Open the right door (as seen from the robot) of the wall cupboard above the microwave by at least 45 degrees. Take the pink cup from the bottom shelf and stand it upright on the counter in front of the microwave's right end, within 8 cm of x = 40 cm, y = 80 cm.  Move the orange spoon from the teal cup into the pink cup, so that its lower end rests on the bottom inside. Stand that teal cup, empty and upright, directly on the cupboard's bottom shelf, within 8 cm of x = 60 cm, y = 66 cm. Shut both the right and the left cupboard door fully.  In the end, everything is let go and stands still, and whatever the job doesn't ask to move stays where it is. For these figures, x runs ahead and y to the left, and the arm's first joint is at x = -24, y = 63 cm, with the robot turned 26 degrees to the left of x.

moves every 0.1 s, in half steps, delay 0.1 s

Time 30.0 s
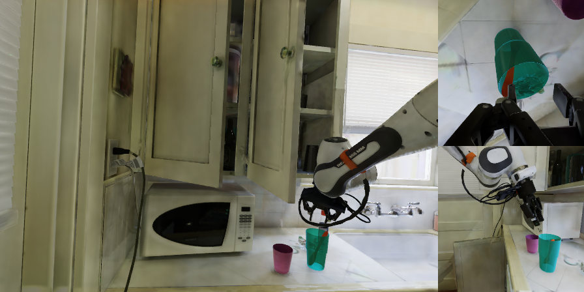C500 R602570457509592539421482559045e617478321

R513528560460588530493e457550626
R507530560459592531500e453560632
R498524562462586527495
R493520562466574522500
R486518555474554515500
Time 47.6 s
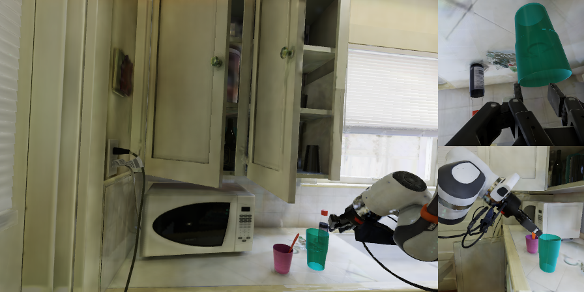C500 R615575453487567573401491491033e627477320

R508502536500496493500
R500504533500498493500
R501504528500500493500
R503502525500500493500
R506500522500500493500
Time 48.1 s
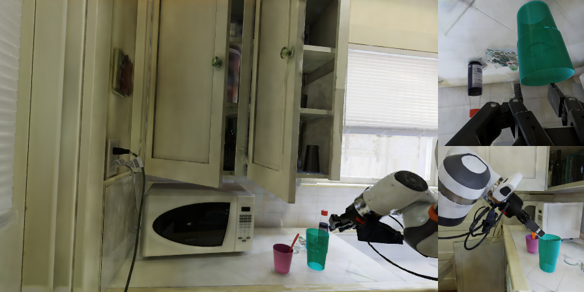C500 R616575454486567573401493488033e625478324

R506498515
R507500508
R504500501
hold
R501500496
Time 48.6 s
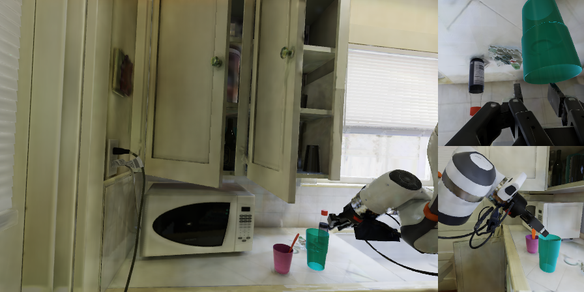C500 R617575457488567573401495488033e623479326

R501500496
R501498496
R501498496
hold
hold
hold
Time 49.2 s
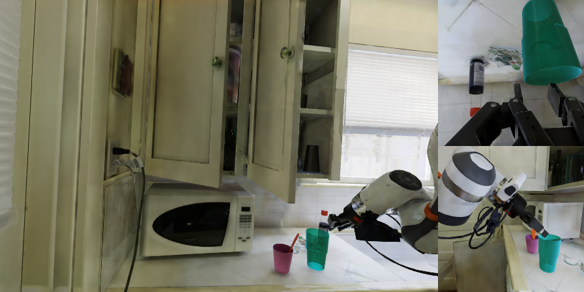C500 R617576457488567573401496488033e623479326

hold
hold
R498508509
R496520519
R492538537
R489556554
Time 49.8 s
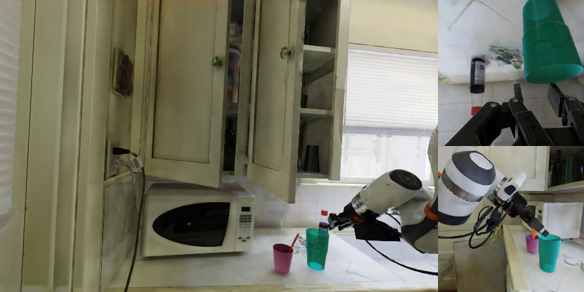C500 R617575458488567574401495489033e622479327

R483566565
R482570574
R485562569e453550595
R488554562e472546579
R496536545
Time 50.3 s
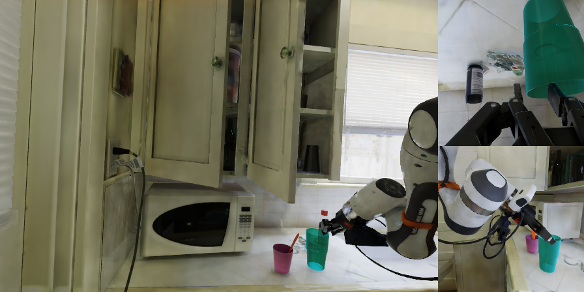C500 R614584466489568573401495490033e614484338

R503522530
R506512519503496502467
R504508515503496502467
R502508511503496502469
R500510510503496502478
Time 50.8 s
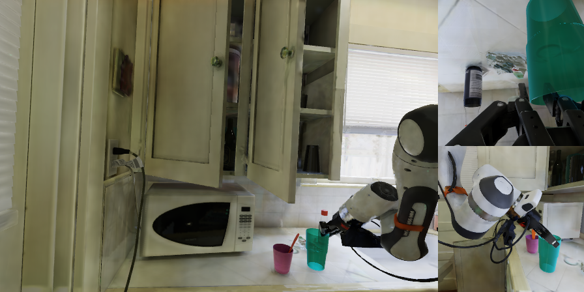C500 R614586469489567573401495489013e613487343

R500512510502498501487
R500512507500498500493
R499512504498498499493
R499512502498500499493
R500512497
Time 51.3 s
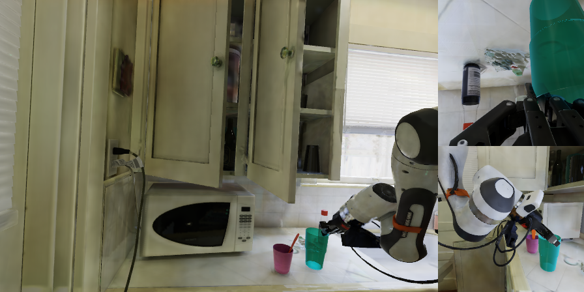C500 R614586471487566574401494488007e613487344

R498512496
R499512494
R499512494
R499502494
R500494493
R499474492
R500456490
R503450490
R507442490e541472456
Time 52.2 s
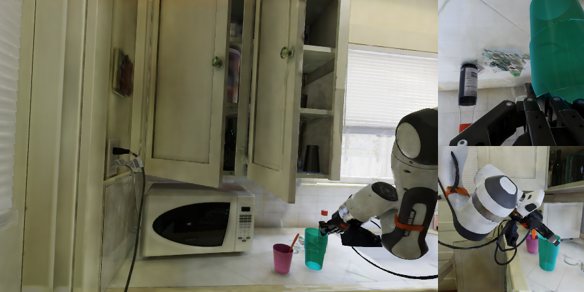C500 R613586470486567573401495486007e614487344

R509446494e534476458
R509452494504506501493
R510460493503504500493
R506468492
R506470492
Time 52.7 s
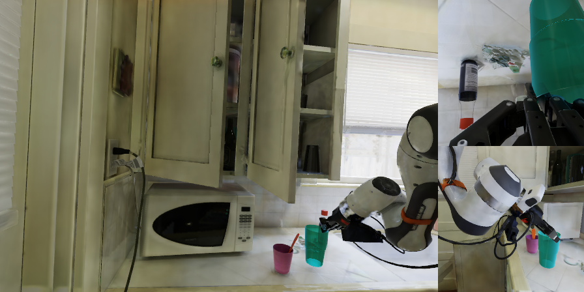C500 R614583470486568572401495486007e618486342

R506468495503506500493
R506470495503506500493
R505478494
R502492491
R500502490
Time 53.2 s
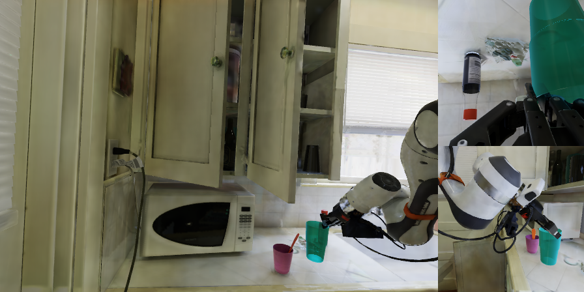C500 R615578470488567574401496488007e619484339

R499510492
R496510495
R497506498
hold
hold
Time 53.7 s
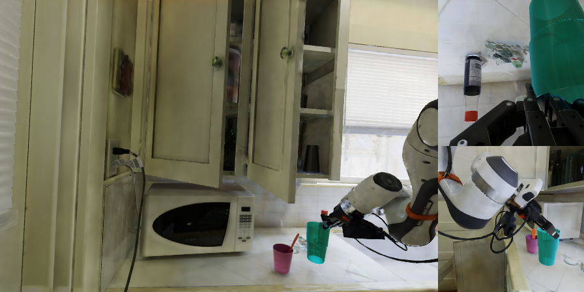C500 R615579469488567573401495489007e619484338

R499498504
R499498504
R499498504
R499498504
R499498504
hold
R500498503
R502498504
R502484504
R500470503
R496432502
R494394501
R488350503
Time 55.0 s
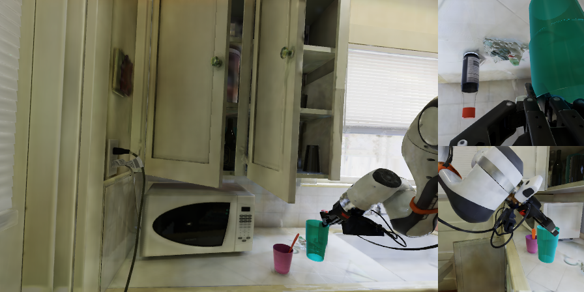C500 R614575469488568573401495488007e619483337

R479316504
R472296507500504503493
R471288508503508500493
R481348508497506498493
R483364510507508498493e504498498
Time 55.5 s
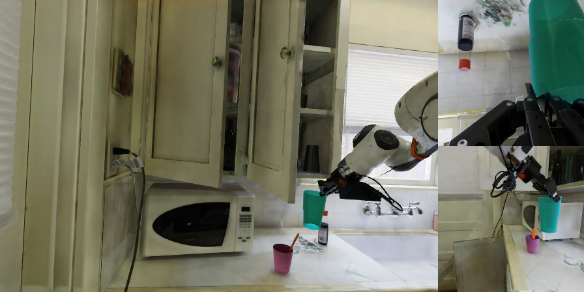C500 R609542469488564576401495489007e615481333

R498428503503508500493e506502505
R510468500497506500493
R518500493493504500493
R520516490491504498493
R516520489490502497493
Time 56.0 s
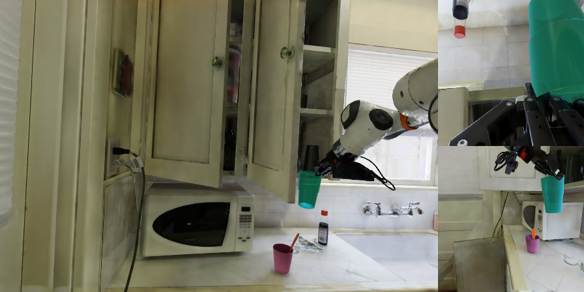C500 R606527472490559580401494491007e616481331

R511520488490502497493
R509516492491500498493
R507512498
R504508501
R500504503
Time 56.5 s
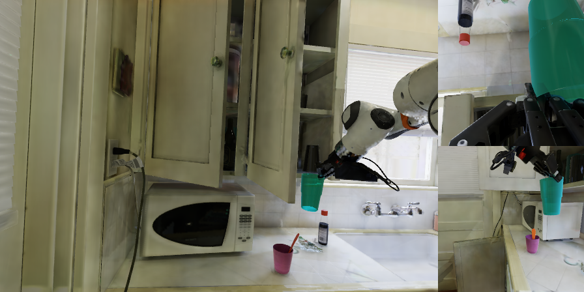C500 R608529470490562578400495492007e616481332

hold
hold
hold
R501502496
R502502494
